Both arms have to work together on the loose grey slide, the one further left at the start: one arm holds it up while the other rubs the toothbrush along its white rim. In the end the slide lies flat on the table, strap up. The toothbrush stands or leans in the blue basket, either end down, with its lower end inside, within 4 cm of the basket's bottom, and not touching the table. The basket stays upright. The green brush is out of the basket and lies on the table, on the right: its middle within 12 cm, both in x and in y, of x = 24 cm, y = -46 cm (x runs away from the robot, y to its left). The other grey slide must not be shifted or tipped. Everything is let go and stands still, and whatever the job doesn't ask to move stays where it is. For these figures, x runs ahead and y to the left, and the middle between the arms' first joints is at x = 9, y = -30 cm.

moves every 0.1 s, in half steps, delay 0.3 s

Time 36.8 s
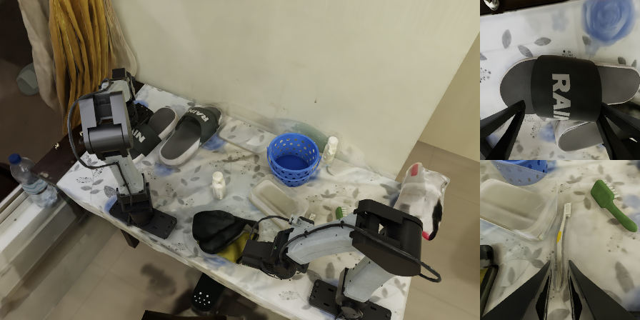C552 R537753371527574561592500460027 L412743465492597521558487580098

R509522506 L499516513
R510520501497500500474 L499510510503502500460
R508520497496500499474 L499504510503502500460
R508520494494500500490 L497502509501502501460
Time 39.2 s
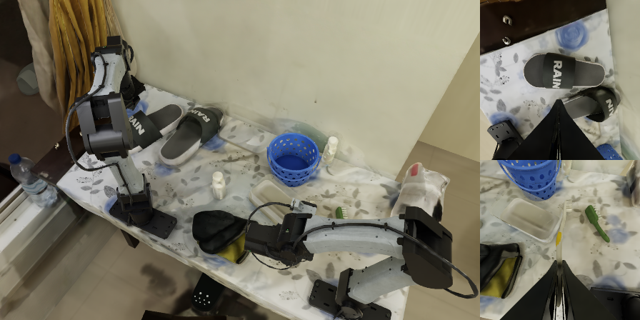C552 R537732369522577559595497467009 L415716469493597525569487571000

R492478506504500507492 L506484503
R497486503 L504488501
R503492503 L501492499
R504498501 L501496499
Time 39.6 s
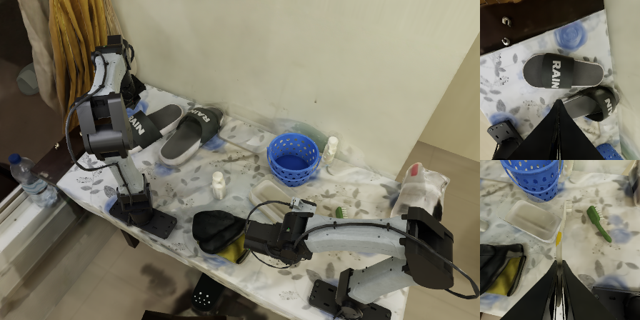C552 R535730370519578560595502467009 L416715470493596526570486570000

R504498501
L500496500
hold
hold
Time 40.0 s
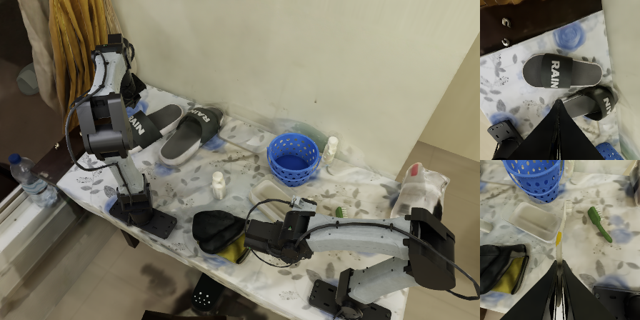C552 R535730370519578560595502467009 L416715470494596526570486570000

hold
hold
hold
L499506501500502500514
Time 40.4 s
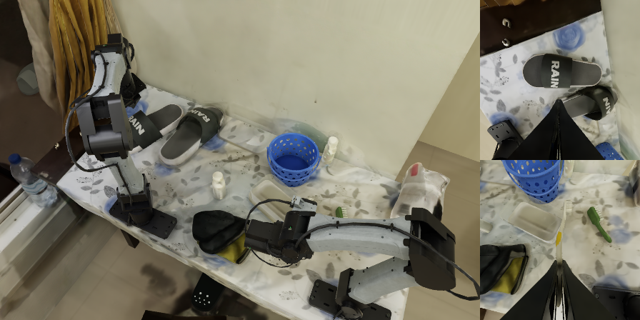C552 R535729370519577560595502467009 L416714470493596526570486570000

L497512503500502500512
L496522504499504499531
L492534506499506499521
L490544504496508499534
L490552504494508497522
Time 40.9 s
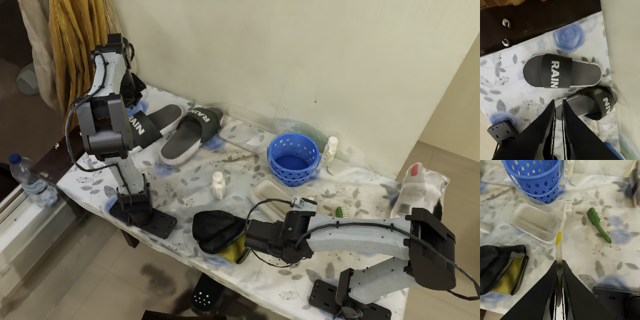C552 R535729370520577561595502467009 L416714470493596527570485570021

L489552506494510497534
L490556507494510497523
L489558506493510496534
L489558506493510496522
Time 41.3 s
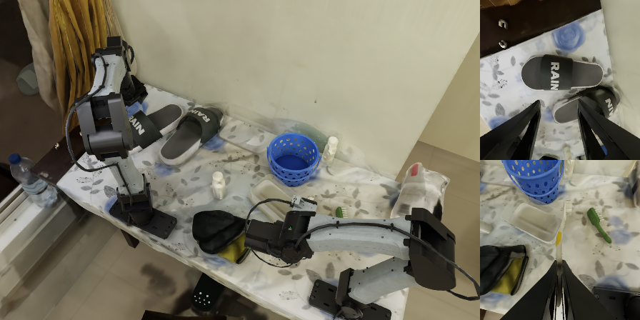C552 R535729370520577561595502467009 L415719471495596527573485567070

L489560517497508497512
L491564524501506499500
L493572527
L493578524
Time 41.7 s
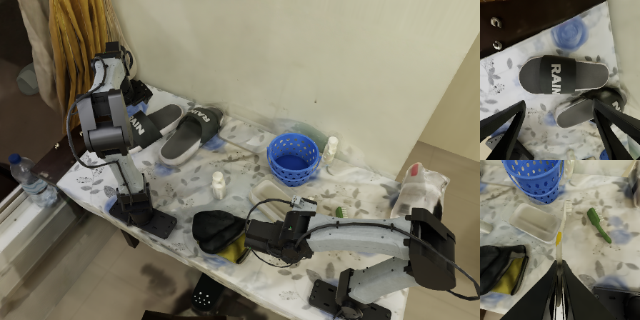C552 R535729370520577561595502467009 L413724472496597526575486565097

L493578521
L495574517
L496558513
L496552510
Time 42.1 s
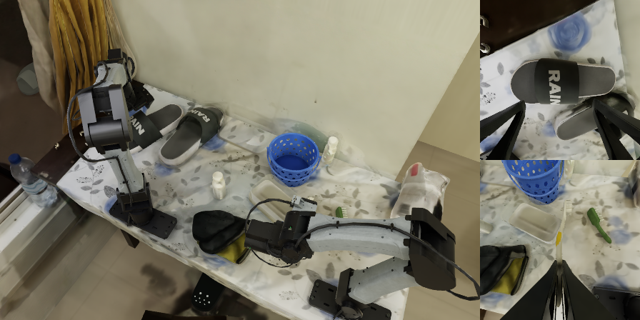C552 R535729370520577561595502467009 L413732475496596526575485564097

L497548506
L497550503
L499544499494502497500
L500542497494502497500
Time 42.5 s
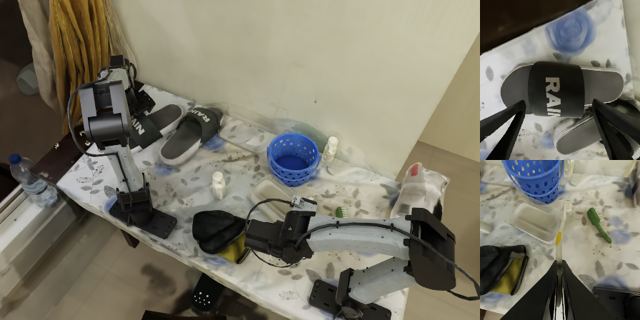C552 R535729370520577561595502467009 L413738477496596528575484564097

L500540494493502499500
L500542494493502499500
L501544490491502497500
L500544489491502497500
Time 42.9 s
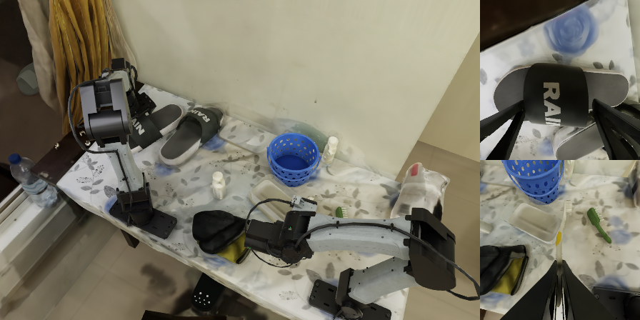C552 R535729370520577561595502467009 L412741478496596528575484564097

L500538486491502497500
L501532487493502499500
L501528487494502497500
L501528487493502499500
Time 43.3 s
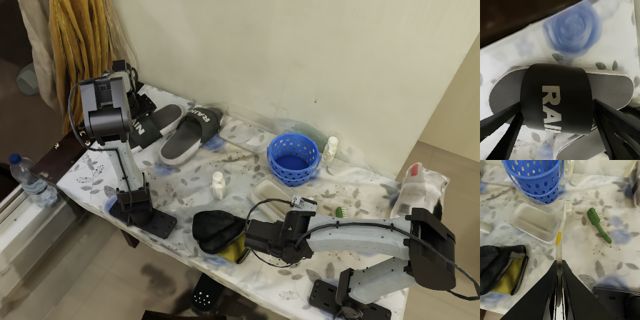C552 R535729370520577561595502467009 L412743478496596527575485564097

L501528487493502499500
L501528487493502499500
L500524489494502497500
L501516493
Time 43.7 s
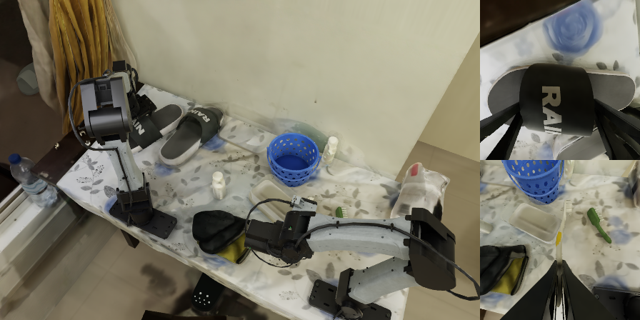C552 R535729370520577561595502467009 L412744478496596527575485564097

L499506499
hold
hold
hold
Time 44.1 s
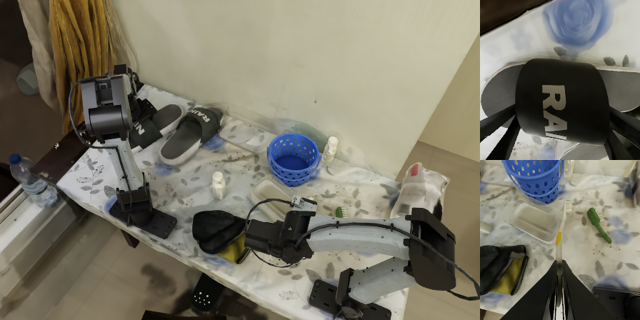C552 R535729370520577561595502467009 L413747477498597524576486563097

hold
hold
L501500499499498501460
L501500499499498501460
L501500499499498501460
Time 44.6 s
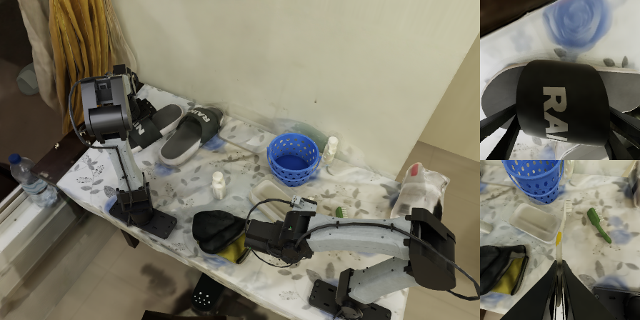C552 R535729370520577561595502467009 L413747477498597525576486563090

L500500500499498501460
L499500499500498500460
L499500499500498500460
L497490500
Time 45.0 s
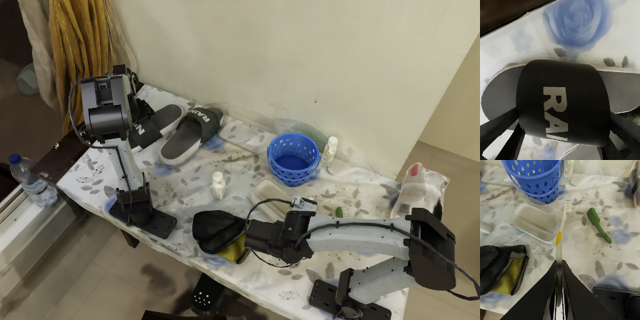C552 R535729370520577561595502467009 L413747477498597524576486564081

L497480500
L494464503
L492446506
L490440507
L489438512
L492450511507500501490
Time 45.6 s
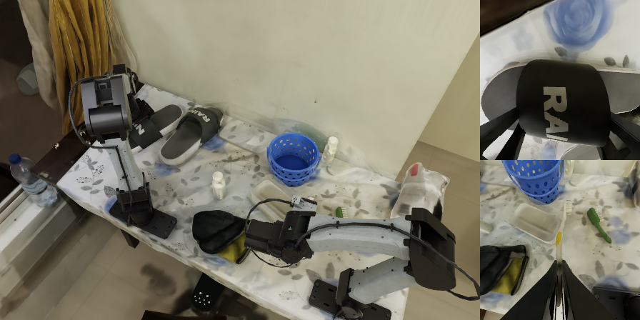C552 R535729370520577561595502467009 L413745476498598522576487564081

L493458510509500503490
L495464511509502503490
L495464514511502503490
L495464517511502503490
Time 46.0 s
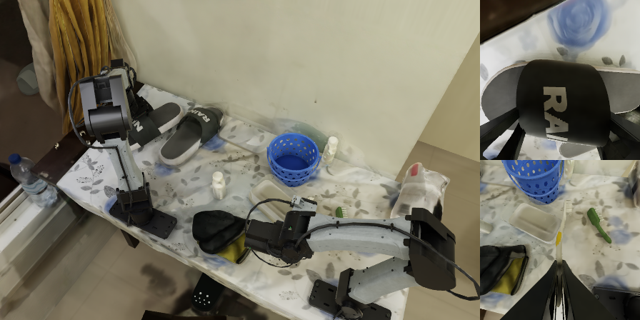C552 R535729370520577561595502467009 L412742475498598519575488565081

L493462518513502501490
L493466518511502503490
L496478513507500501490
L500492506
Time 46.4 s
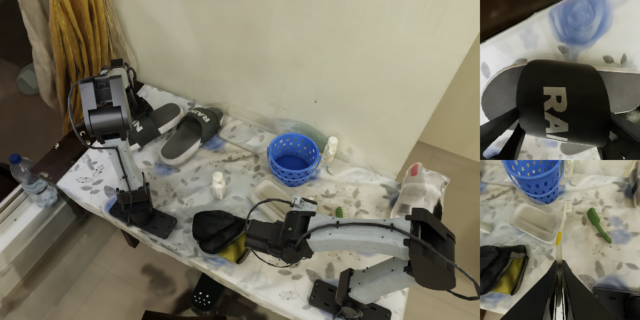C552 R535729370520577561595502467009 L412741476498598520575488565081

hold
L501504499
hold
hold
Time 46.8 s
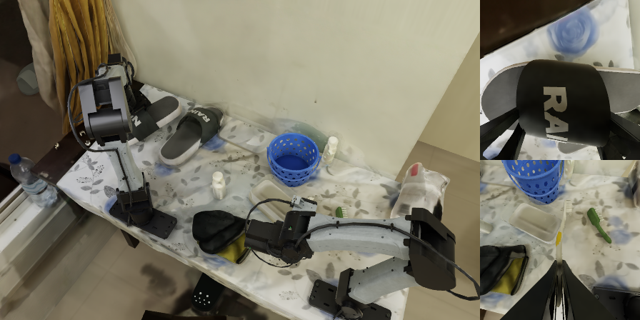C552 R535729370520577561595502467009 L411737477497597524575486564081

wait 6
L500480500500502500490
L497458500
R496492499499496499492 L496432499
R493484499499490499492 L496414493500504500490
R490478499496488499492 L497416486
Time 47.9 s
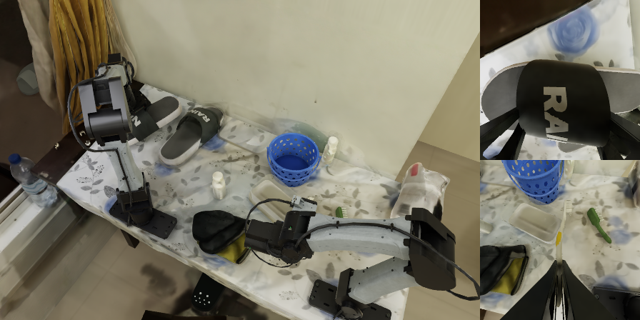C552 R535729370520577561595502467009 L411735478497597524576487564081

R484464496494480497492 L515418476497510500490
R480454495490474496492 L532418470496516499490
R480454492487472493493 L540424467496520499490
R481456490486470492493 L563438466496528499490
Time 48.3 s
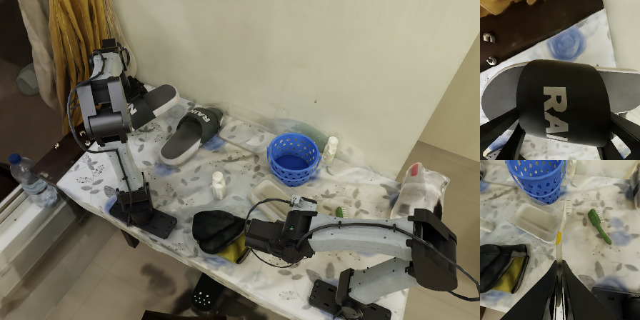C552 R534727371517577561596502471009 L410723480497597526577486563081

R481460488484466490492 L581456465496534499490
R483464486483468492492 L588470463494536497490
R480466486483466492492 L588474463497538497490
R479468488483466492492 L586474463499536499490
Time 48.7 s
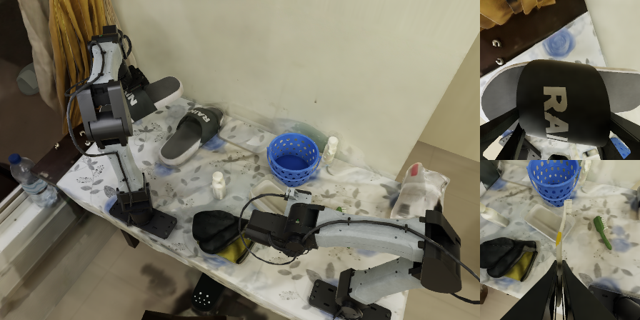C552 R531720370510579561599500484009 L417713477499597526583487554081

R479472488484468493492 L577474466501534499490
R474474486484466493493 L579474462501536499490
R471474486484464493492 L577476458501538499490
R473478488484468493492 L567478462501534499490
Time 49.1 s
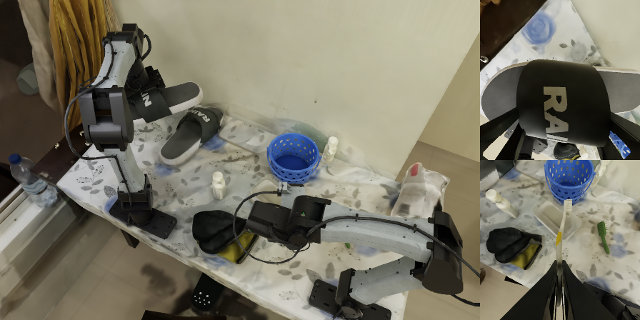C552 R528715369504582557600496499009 L431710473504597523592487536081

R469480489483466495492 L569478455500536497490
R466484486482464493492 L569480452500538497490
R467488488483468495493 L560482455501534499490
R463486486484464496492 L561482448501536499490
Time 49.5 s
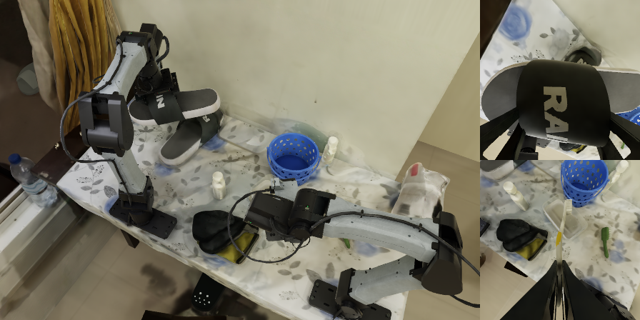C552 R524711368498585553599494514009 L442707468509597522597487519081

R462486485483462495492 L561484442501538499490
R466488486486468497492 L550488448499534499490
R460486487484466496492 L550494443499536499490
R459486485483464497492 L550498437497540500490
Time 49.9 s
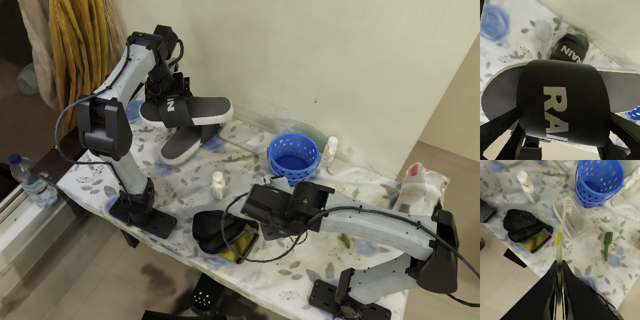C552 R521709367494588547595492529009 L453705462513597521599487500081

R463488489484468499492 L540500444497532500490
R463488486484466499492 L540506433497536500490
R460486484483462497492 L540510427496540501490
R463486486484468499492 L530512437496532501490
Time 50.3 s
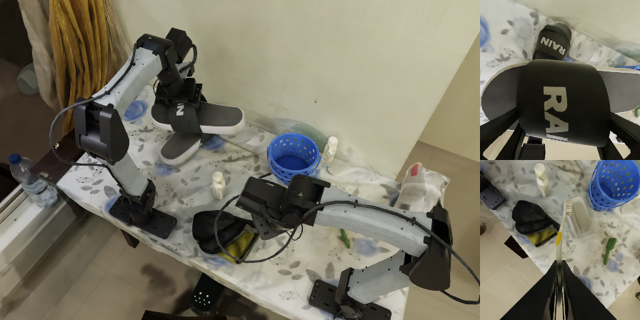C552 R516707366489591540590492543009 L462703455518597519597486480081

R459486488484466499492 L533510432496538501490
R460486487483462497492 L530512426496540501490
R464488488486470500492 L522512437496532501490
R466488492486470500492 L519512435497532500490
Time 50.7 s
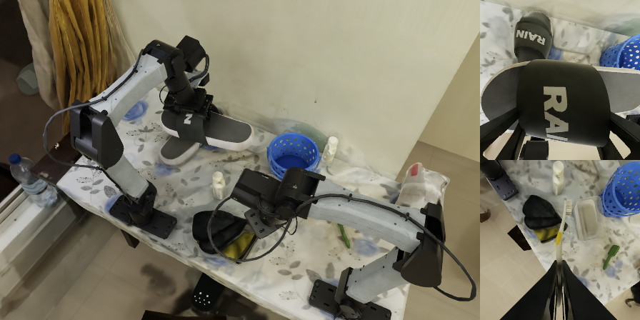C552 R512706365486593534583492555009 L468703447521597515592486464081

R469488495486472500492 L515512439497530500490
R466486498486472500492 L515514439496532501490
R472490495487478502492 L511510455497524500490
R474492495489480500492 L506512462496520501490
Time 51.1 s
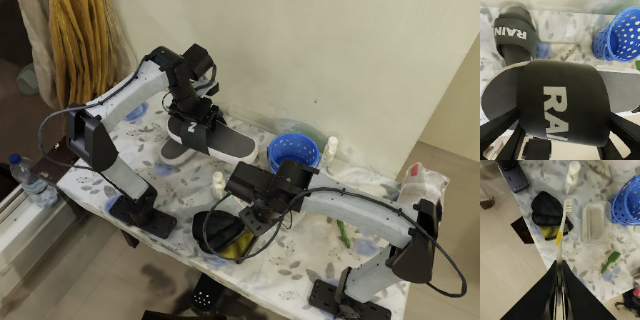C552 R508704365484595527575493566009 L473704438523597511584486448081

R476490499490482502492 L504512462496518501490
R475490503490482502492 L505512460496520501490
R477492503492484503492 L502512463496516501490
R479492502492486503492 L501512467496514501490
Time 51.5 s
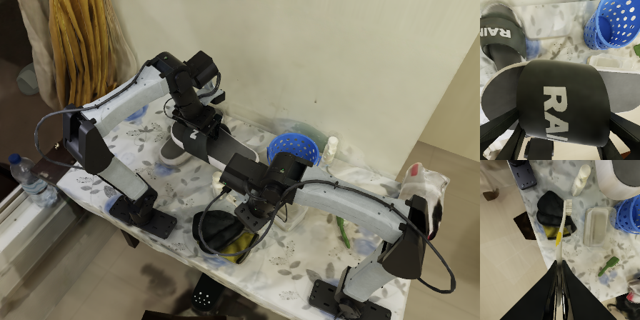C552 R506703366484596523569495572009 L475704433524597509578486439081

R477492500490486504492 L501512467496514501490
R477492500490488504492 L501510467496514501490
R479492502490488504492 L501510467496514501490
R482494499492490503492 L498510473496510501490
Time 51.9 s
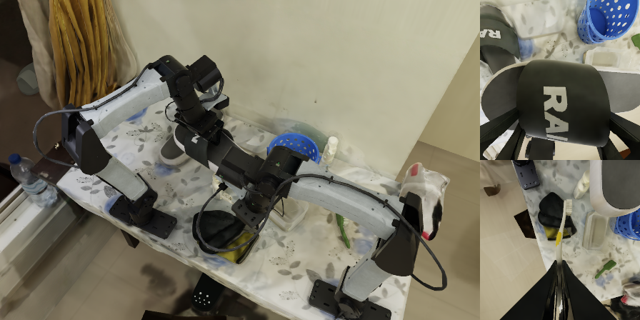C552 R504702368484596521566495575009 L477704429524597507573487433081

R483494497492492503492 L495512479496506501490
R484496493493494504492 L493510485496504501490
R487498493493494504492 L493510485
R487498493493496504492 L494510486
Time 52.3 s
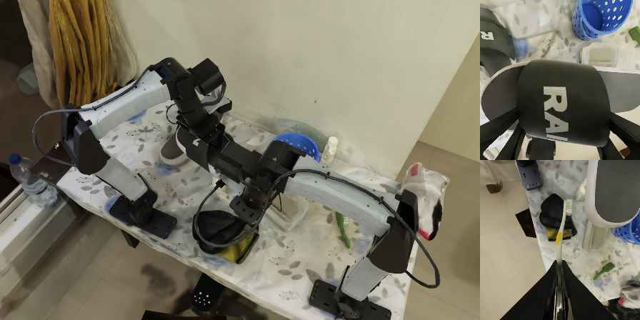C552 R503701369483597519563496577009 L478704427525597506570487430081

R486498495493496504492 L494510486
R487498496496496504492 L496506487
R491498497 L497504492
R496498499 L499502496
